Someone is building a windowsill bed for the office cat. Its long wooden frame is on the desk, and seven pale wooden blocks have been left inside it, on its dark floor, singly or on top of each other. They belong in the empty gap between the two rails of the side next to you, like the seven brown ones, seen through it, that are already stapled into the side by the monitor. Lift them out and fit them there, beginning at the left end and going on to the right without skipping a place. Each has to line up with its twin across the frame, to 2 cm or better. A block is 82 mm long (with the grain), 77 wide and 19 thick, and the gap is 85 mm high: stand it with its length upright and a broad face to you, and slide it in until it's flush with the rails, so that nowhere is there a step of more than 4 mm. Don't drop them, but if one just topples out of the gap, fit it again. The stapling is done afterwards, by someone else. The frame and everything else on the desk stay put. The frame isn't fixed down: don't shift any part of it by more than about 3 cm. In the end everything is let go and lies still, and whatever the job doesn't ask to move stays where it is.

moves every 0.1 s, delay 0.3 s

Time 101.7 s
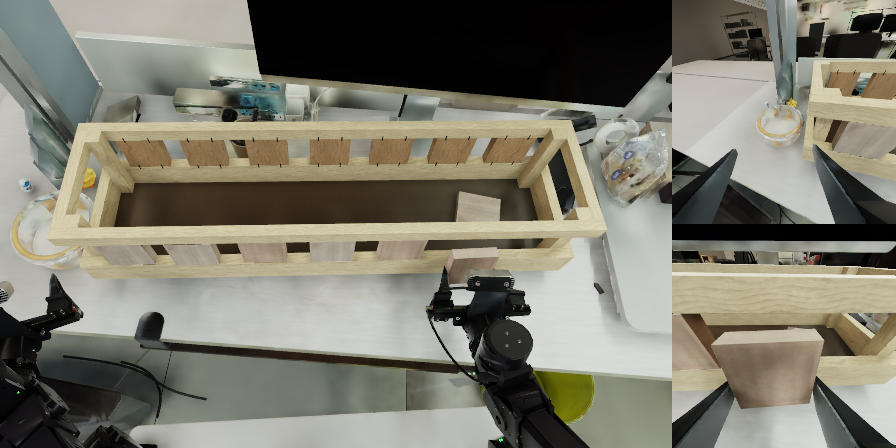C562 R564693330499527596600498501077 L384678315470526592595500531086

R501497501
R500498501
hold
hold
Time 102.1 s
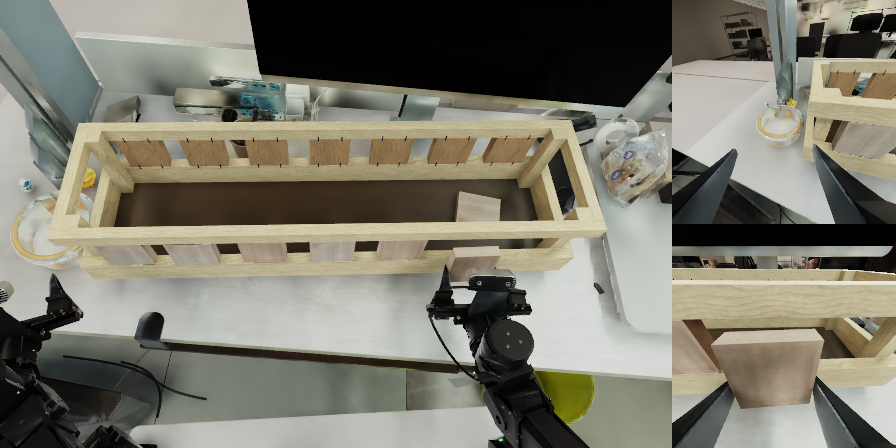C562 R564692330499525597600499501077 L384678315470526592595500531086

hold
R500499503
R499499506
R499498506
R499498506
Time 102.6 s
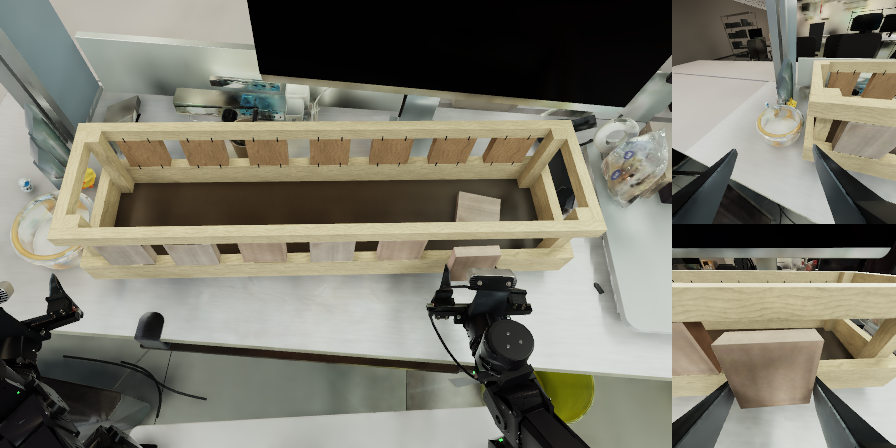C562 R564692331500525597600499501077 L384678315470526592595500531086

R499498507
R499498505
R499497505
R498498506
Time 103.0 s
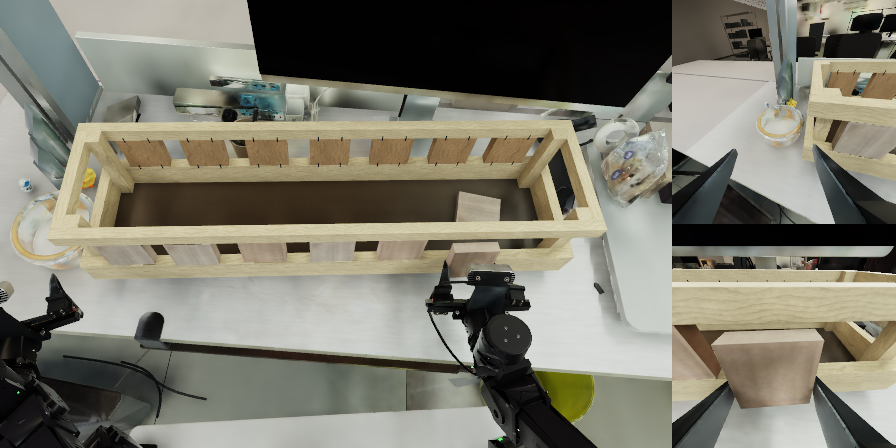C562 R564692333500525597600499500077 L384678315470526592595500531086

R498495505
R498492503
R499494501
R499497504
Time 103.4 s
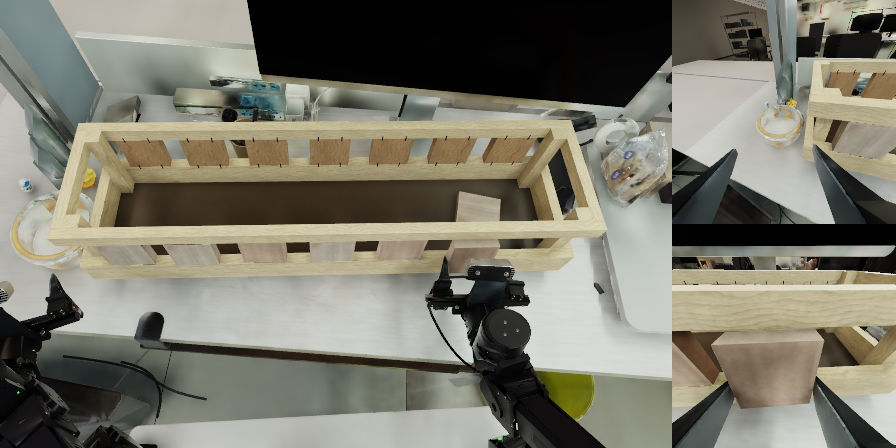C562 R564692334501525597600499500077 L384678315470526592595500531086

R498497507
R498497506
R498497506505499501490
R498498507508499501490
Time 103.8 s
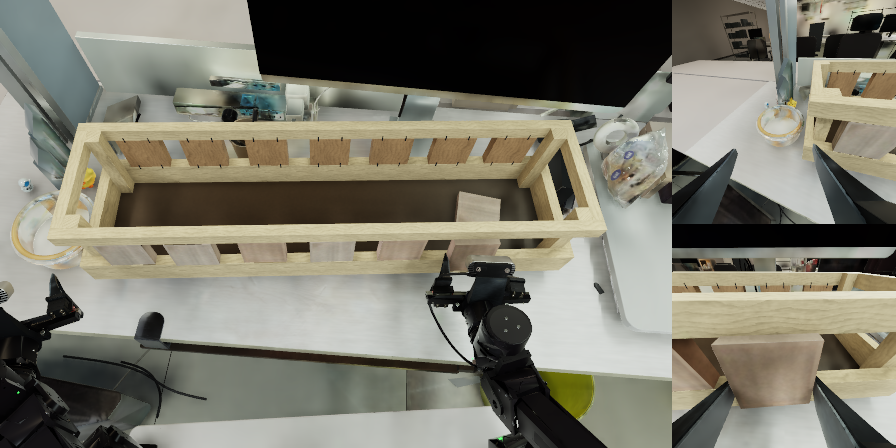C562 R564691335501526597600499500077 L384678315470526592595500531086

R498498506509499501490
R499499506509498500490
R499500506510498500490
R498500504507499500490
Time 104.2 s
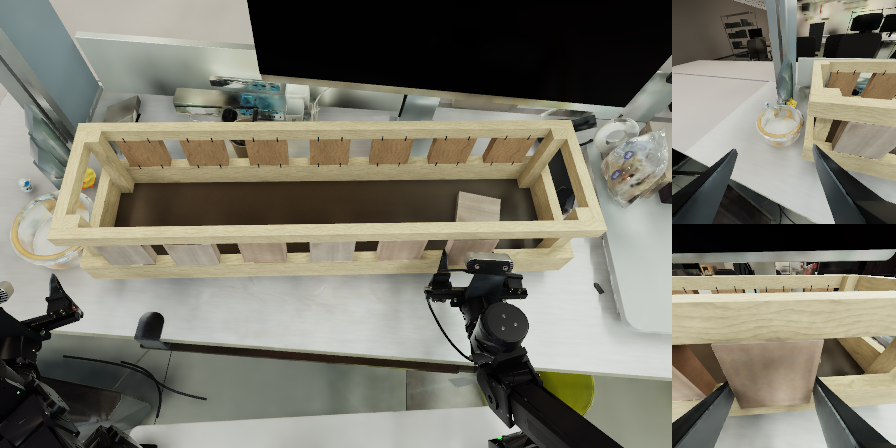C562 R564691338501521598600500499077 L384678315470526592595500531086

R498500501504499500490
R499502500
R499502499
R499502499
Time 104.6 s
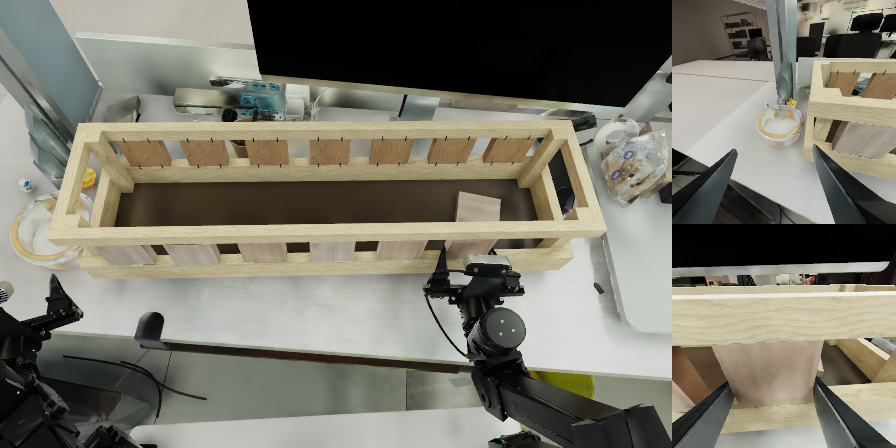C562 R564691340500511599600501500077 L384678315470526592595500531086

R499502499
R499502499
R500502499
R500502499
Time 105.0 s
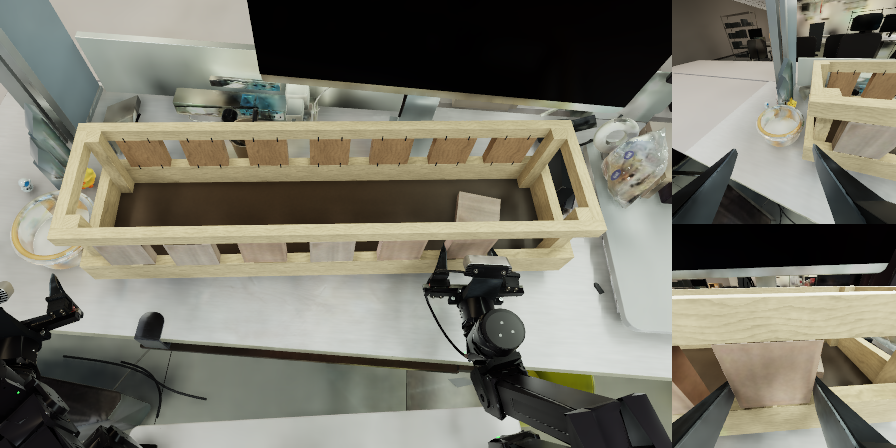C562 R564691340500510600600501500077 L384678315470526592595500531086

R499502499
R499502499
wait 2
R499501499499499500514
R499502499499499500511
R500502500499500500510
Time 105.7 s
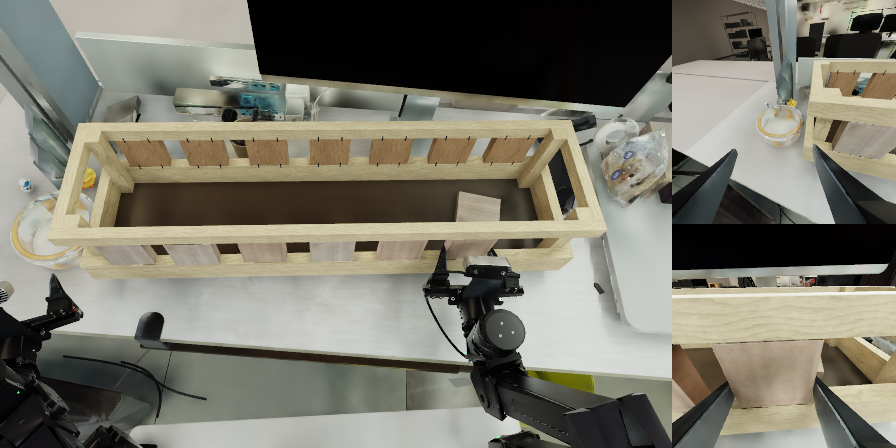C562 R564691340500510600600501500077 L384678315470526592595500531086

hold
hold
hold
hold
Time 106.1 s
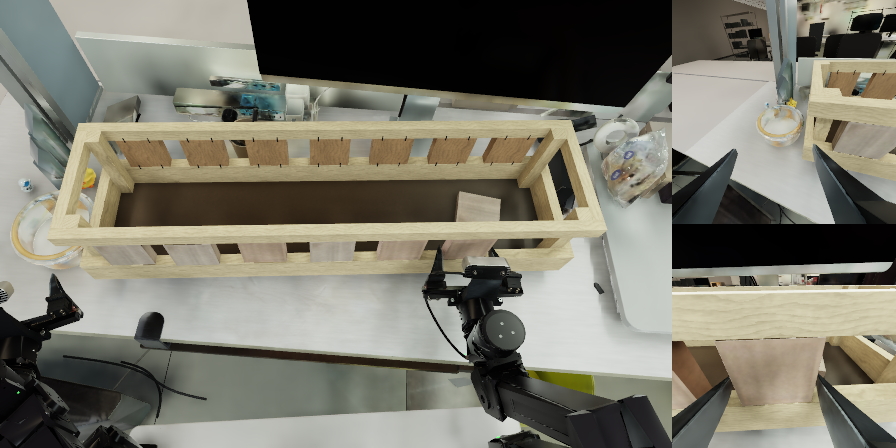C562 R563692340499510599600500501087 L384678315470526592595500531086

R501497495
R501496490
R502497485
R502498484
R502494484497499498500
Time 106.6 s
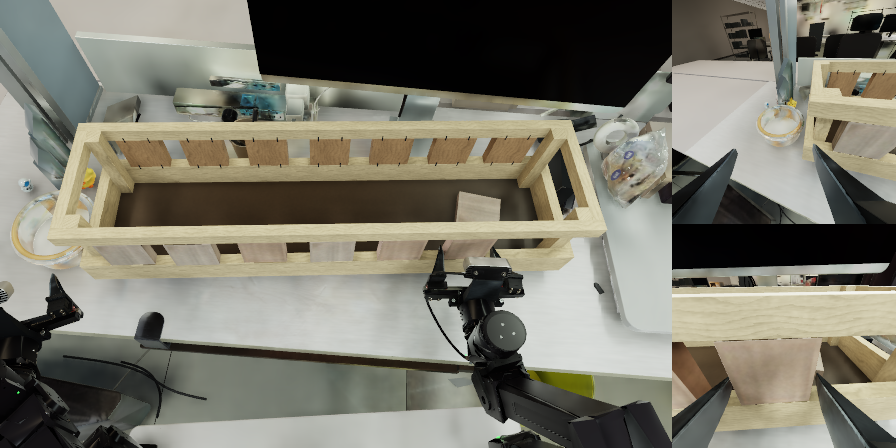C562 R564691339500510599600500500087 L384678315470526592595500531086

R502491484495498496500
R502487487490495493500
R502483491487493490500
R502477493484491488500
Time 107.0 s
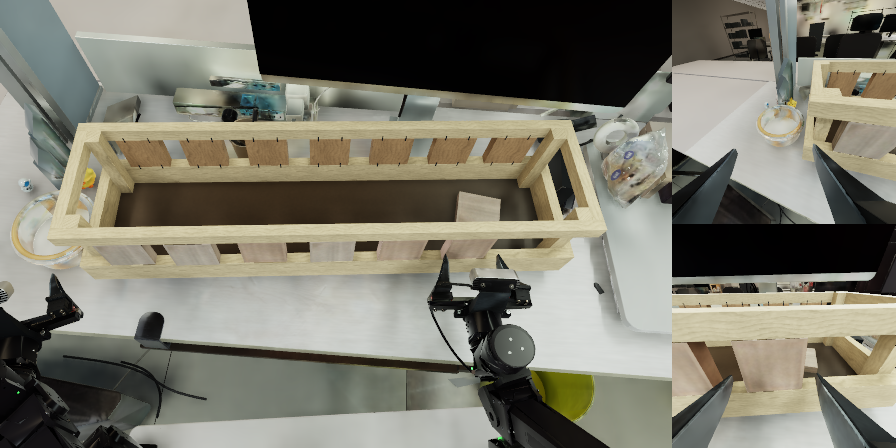C562 R565686332500510599600500500087 L384678315470526592595500531086

R502476493481490486500
R503474499481489486500
R503476503481488486500
R503479510482488487500
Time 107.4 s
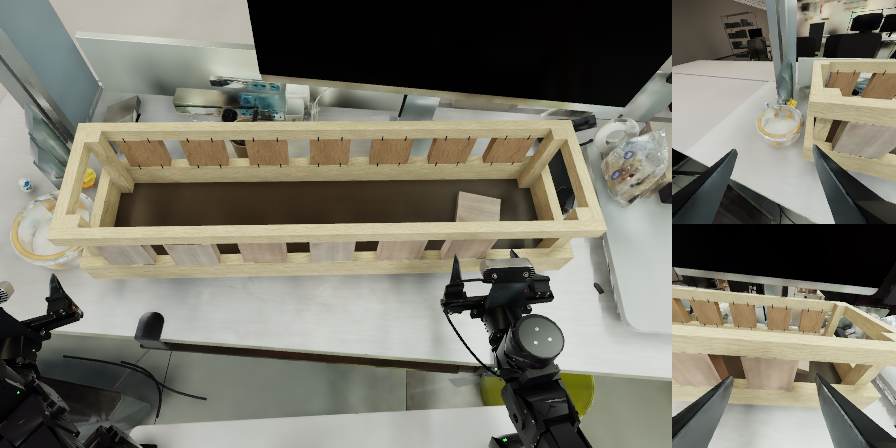C562 R567674330494526596599488510087 L384678315470526592595500531086

R503481515483487488500
R503486521483487489500
R503489523483487489500
R503496526484487489500
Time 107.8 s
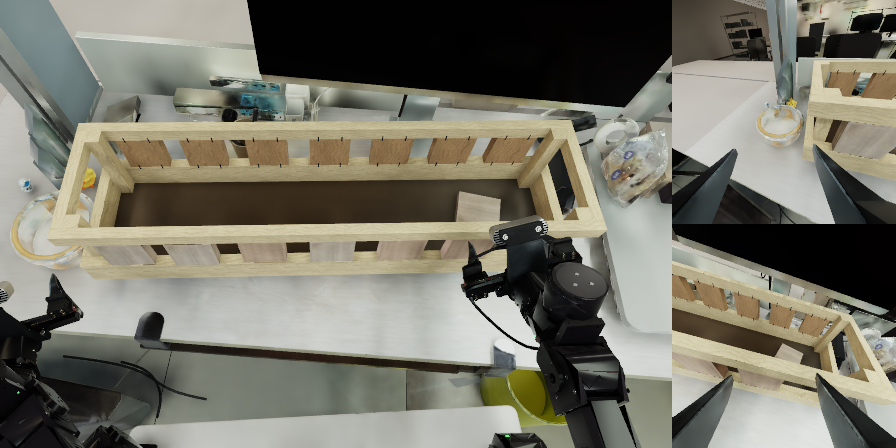C562 R569665334489545589594477524087 L384678315470526592595500531086

R504500528484487489500
R504506530484487489500
R504509530484487489500
R505514529484487489500
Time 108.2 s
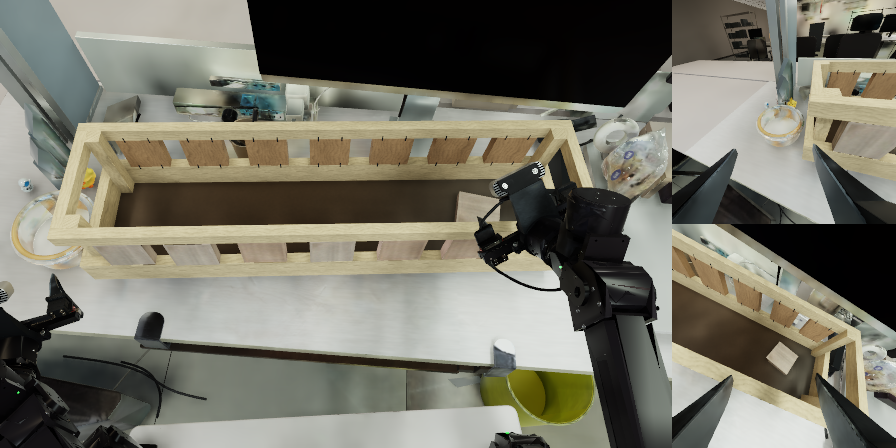C562 R571660345485564575586471542087 L384678315470526592595500531086

R505517529484487489500
R504512515490492493500
R504515512490492493500
R505516519488490491500
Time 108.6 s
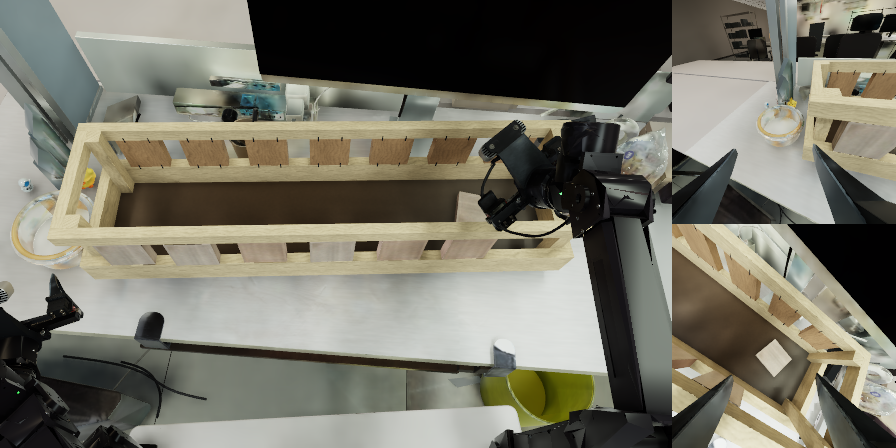C562 R574663359485580558574470560087 L384678315470526592595500531086

R507527521484489489500
R507532514482488488500
R507531505483488489500
R506532498484488489500
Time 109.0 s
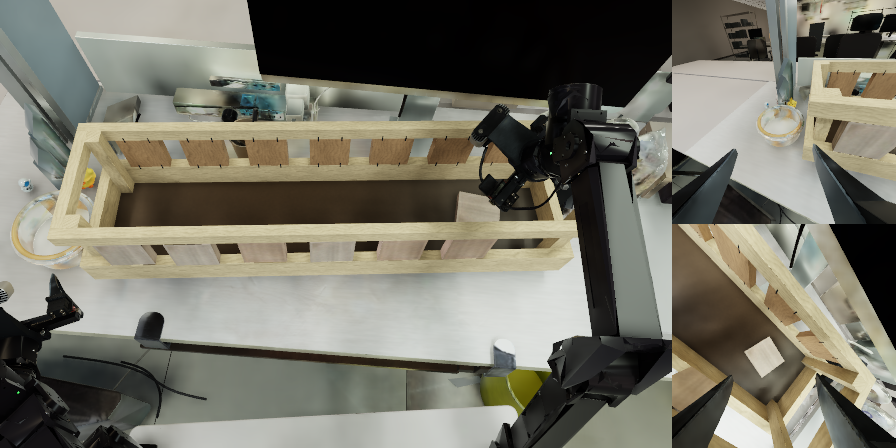C562 R577671369490590542562473573087 L384678315470526592595500531086

R506534491484488489500
R506532488485488489500
R504521490489492493500
R503516491491493494500
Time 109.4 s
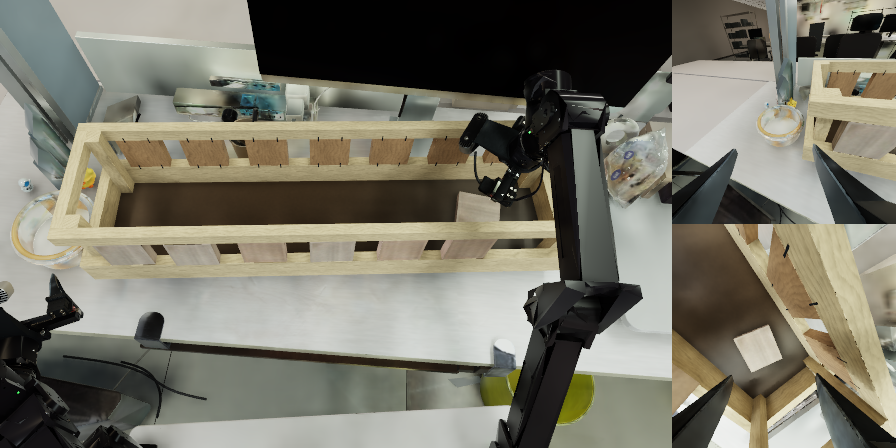C562 R580684371499597523548481586087 L384678315470526592595500531086

R502514491492494495500
R501515491492494495500
R501514491492495496500
R501510492494497497500
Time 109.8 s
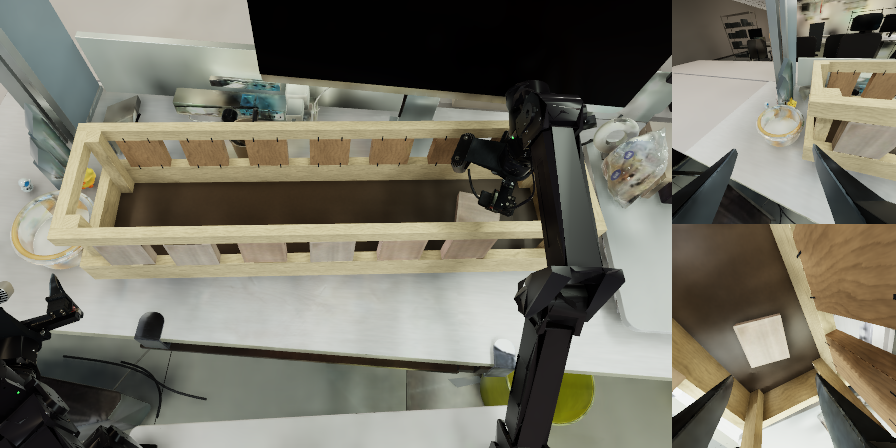C562 R582691369505599512539487591087 L384678315470526592595500531086

R500508493496498499500
R500507495497499500500
R499505497
R499505497499499500500
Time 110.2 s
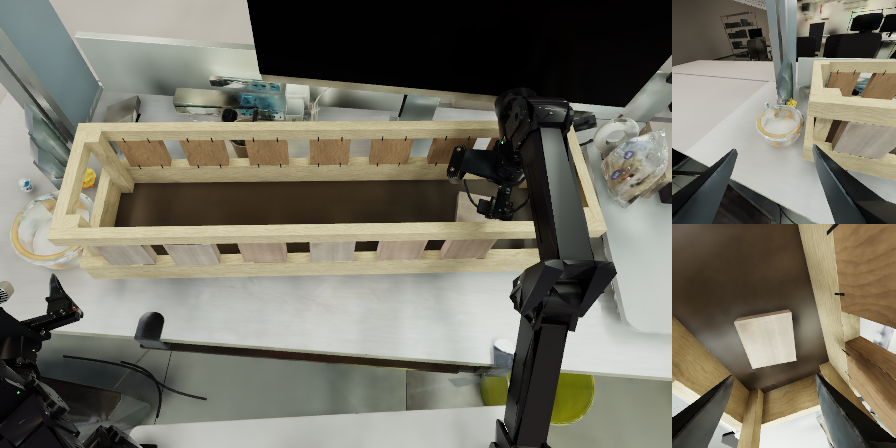C562 R582696367509599505534492594087 L384678315470526592595500531086

R499506497498499499500
R499501498
R499499497
R499499497
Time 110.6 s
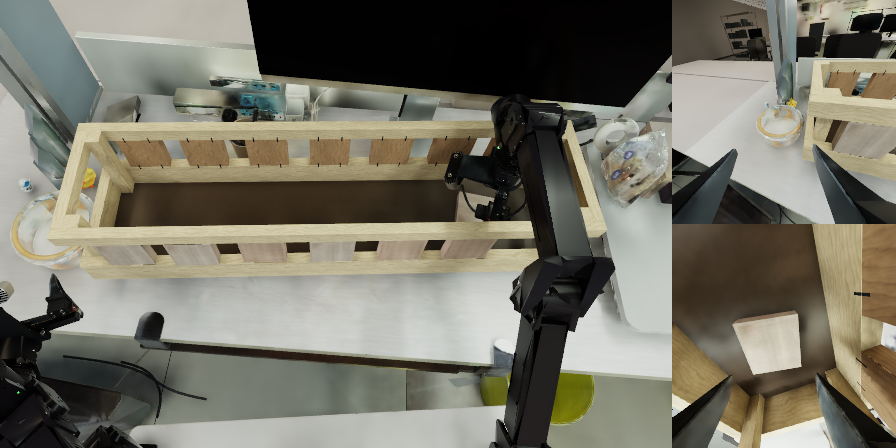C562 R582700367510599503533494594087 L384678315470526592595500531086

R500499497
R500498497
R499498497
R499498497
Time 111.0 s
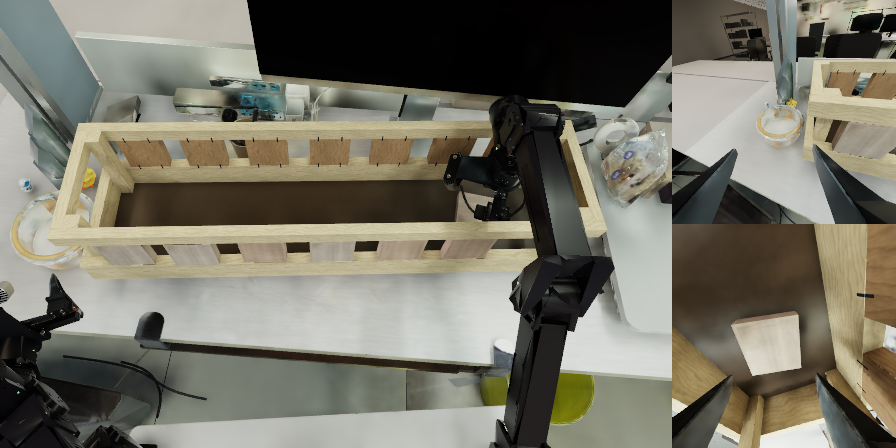C562 R582700367511599503533494594087 L384678315470526592595500531086

R500498498
R500498499
hold
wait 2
R499507500501497500500
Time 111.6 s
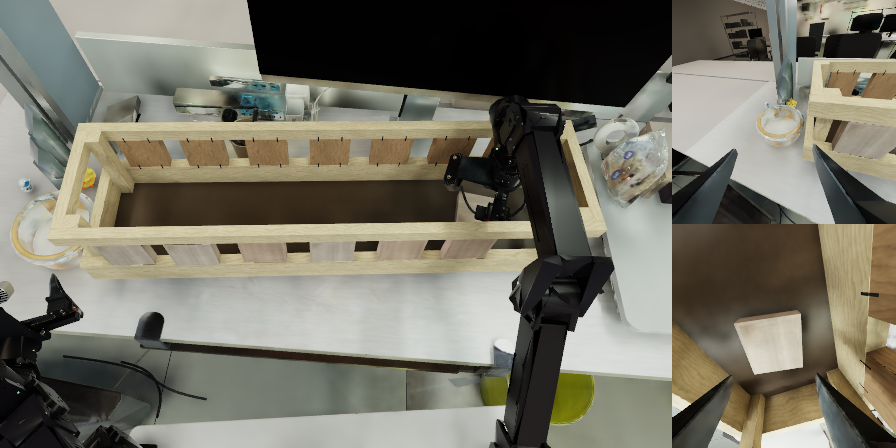C562 R582700366511599502533495594087 L384678315470526592595500531086

R499515501501495500500
R499520504501492500500
R498521505501490501500
R498519504501493501500
R499518504501496501500
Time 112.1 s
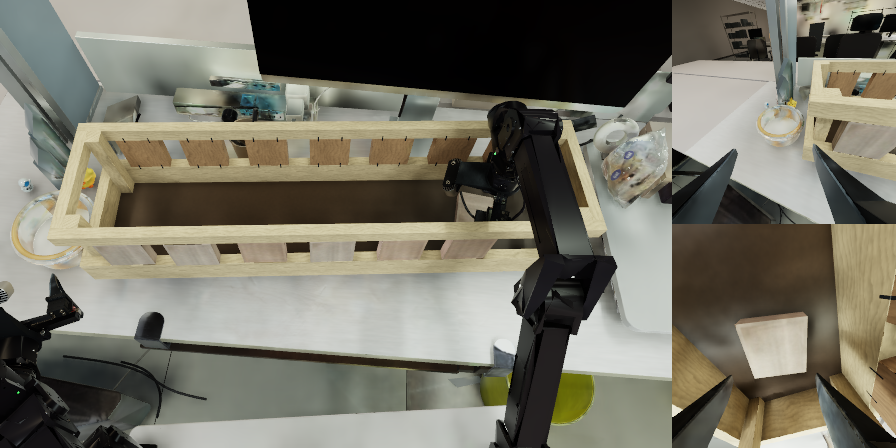C562 R582703365511599502529495596087 L384678315470526592595500531086

R499513503
R499509502
R499506502
R499503502
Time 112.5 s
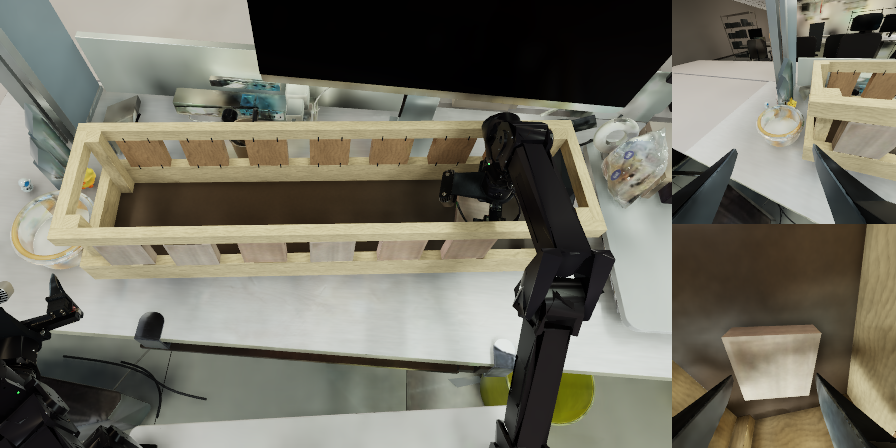C562 R582710366510599503521495598087 L384678315470526592595500531086

R499502501
R499502500
R499502500500500500460
R499500501500500500460
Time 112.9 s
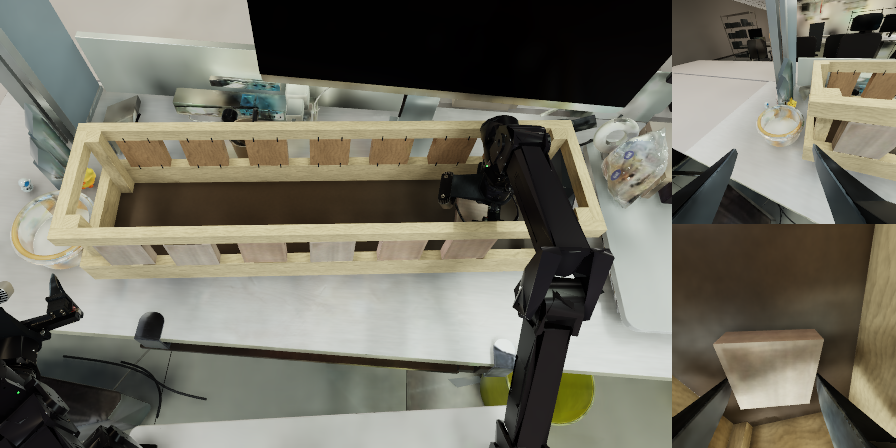C562 R582712366510599503521495598087 L384678315470526592595500531086

R499500501500501500460
R500500500500501500460
R500492500501502501460
R501482501502503502490
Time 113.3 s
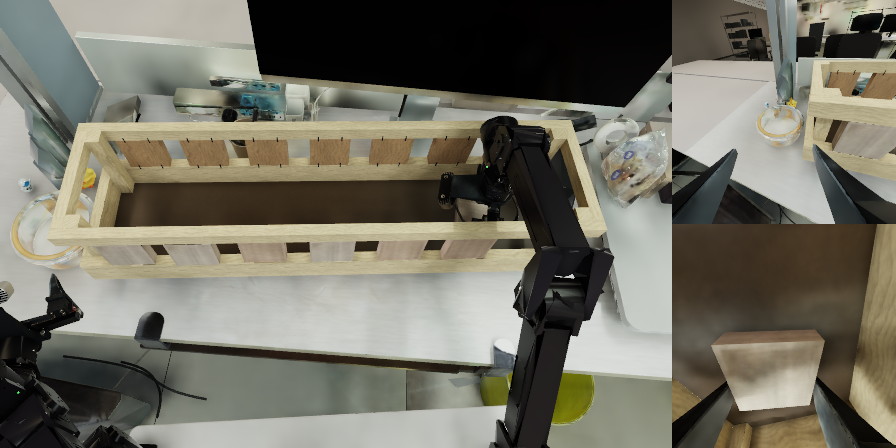C562 R582712367510599503521495598077 L384678315470526592595500531086

R501470504506508504490
R503462505510512507490
R504457507511515508490
R503454508511516509490
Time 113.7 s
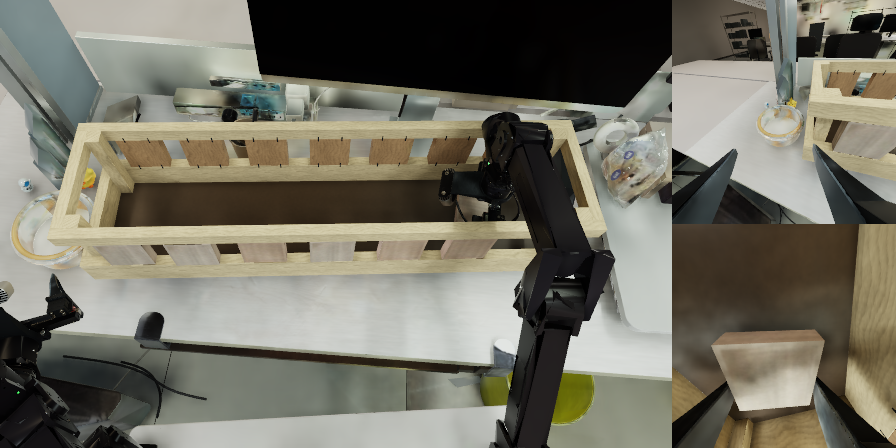C562 R581708367508600505523493597077 L384678315470526592595500531086

R501452505510516510490
R501449501510516511490
R502448495511517511490
R502450491511516512490
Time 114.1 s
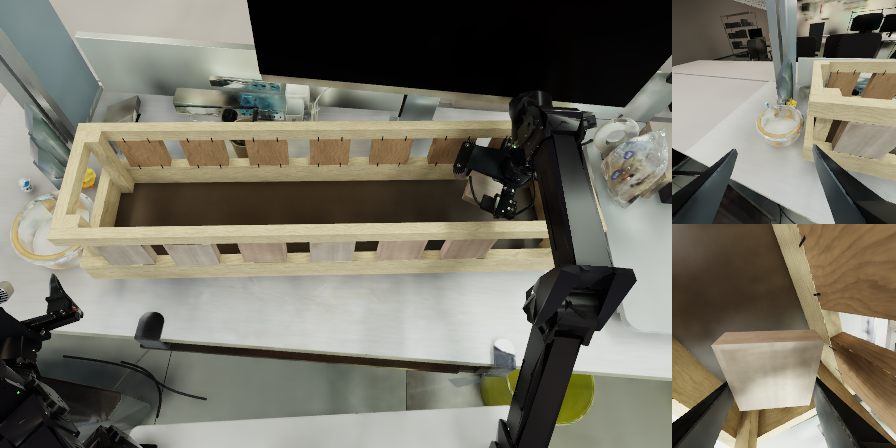C562 R583690370500598520543482589077 L384678315470526592595500531086

R502454484512515512490
R503459479513515512490
R503464475515514511490
R503468474516514511490
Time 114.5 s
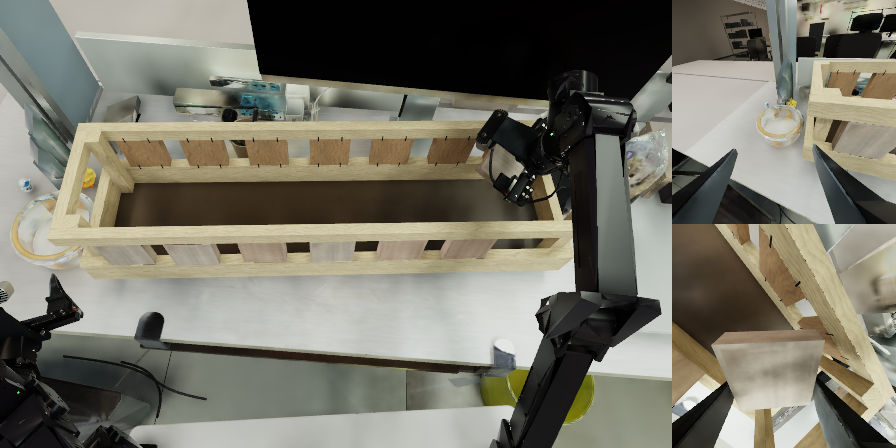C562 R584674367493594532560478577077 L384678315470526592595500531086

R503475472516513511490
R504480472517512511490
R503487484513508508490
R503491485513508507490
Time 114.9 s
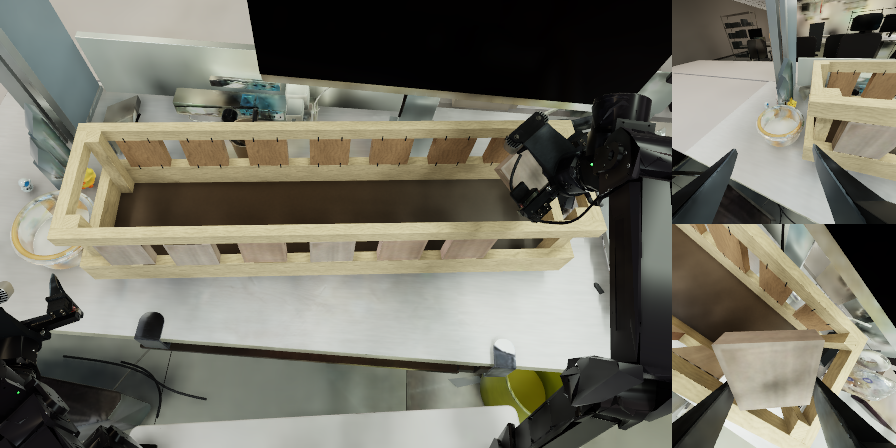C562 R585662355489587549575475561077 L384678315470526592595500531086

R504497478514510509490
R504495484511508507490
R504498486514507507490
R504508481515509509490
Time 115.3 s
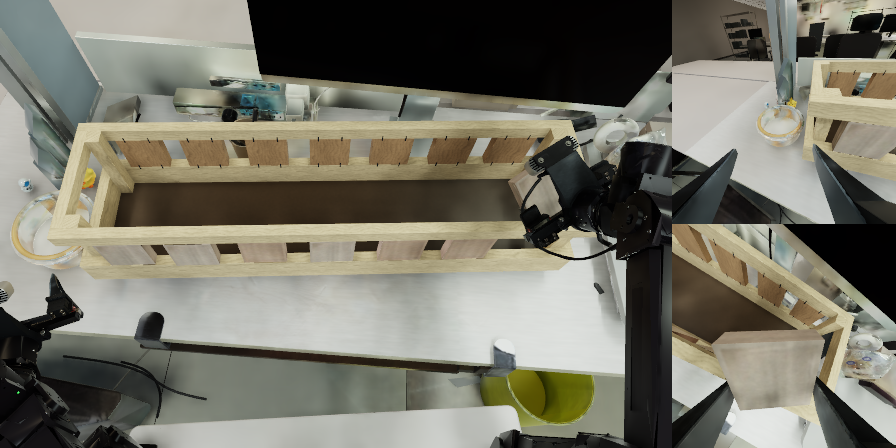C562 R586659344488577562585475547077 L384678315470526592595500531086

R506513476517511510490
R506514482519510510490
R505509493514506507490
R504511497514506506490
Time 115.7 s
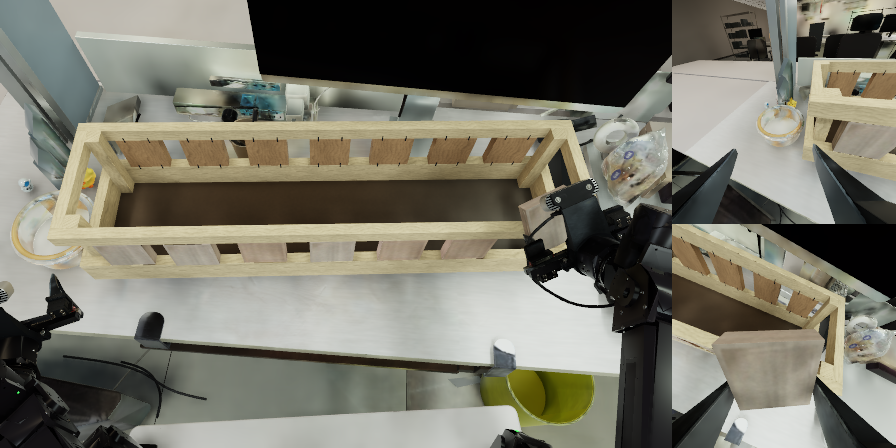C562 R588663333489566574592478533077 L384678315470526592595500531086

R505519496516508508490
R505516497512506507490
R506513503514506506490
R505517505515506506490
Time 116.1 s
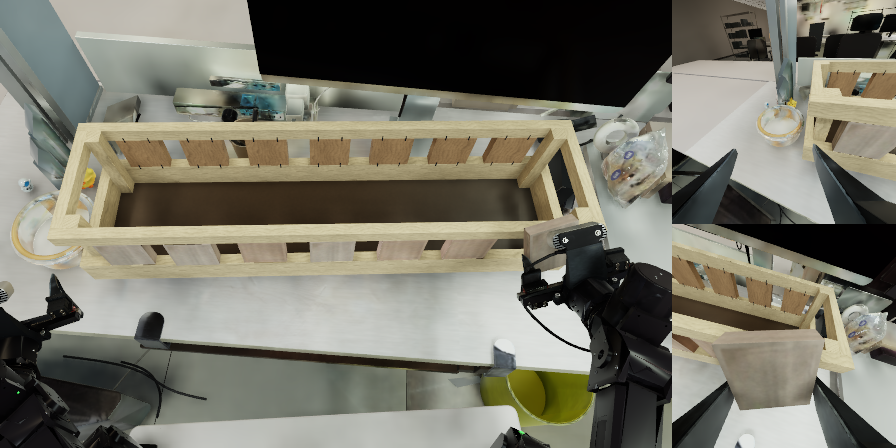C562 R589673327492551586597484518077 L384678315470526592595500531086

R505518504513506507490
R505510508513505506490
R505506510512504504490
R504506510510504503490
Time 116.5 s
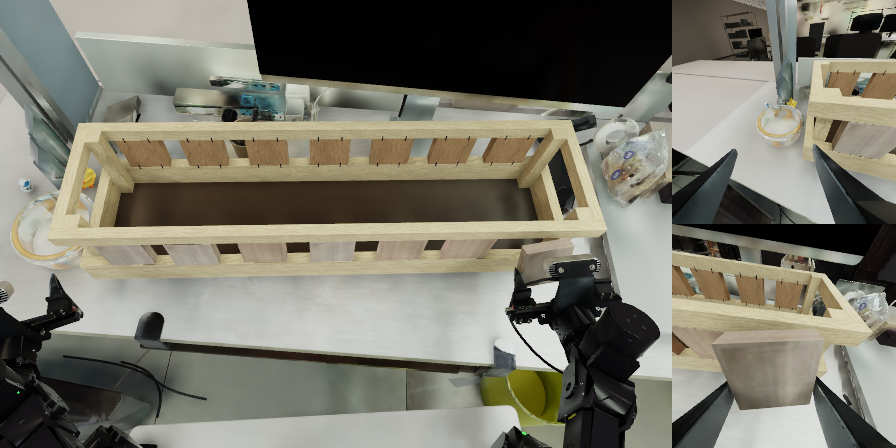C562 R591684326496540592599491509077 L384678315470526592595500531086

R504502509509504502490
R504500508508503502490
R504497506506502501490
R503497506505502500490
